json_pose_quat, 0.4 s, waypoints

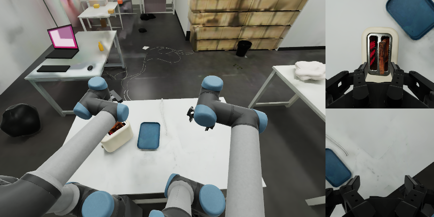R 327 -242 352, 2 -1 -100, -65 -76 -1, 85. L 459 266 291, 10 7 -99, -75 -65 -13, 44. Camera -85 -33 973, 66 -3 -75, -5 -100 -1
{"right": {"position": [0.327, -0.242, 0.352], "rotation": [0.001, -0.937, 0.348, -0.011], "gripper": 0.085}, "left": {"position": [0.459, 0.266, 0.291], "rotation": [0.055, -0.909, 0.413, -0.031], "gripper": 0.044}}

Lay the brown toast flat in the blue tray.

{"left": {"position": [0.457, 0.267, 0.190], "rotation": [0.055, -0.909, 0.412, -0.029]}}
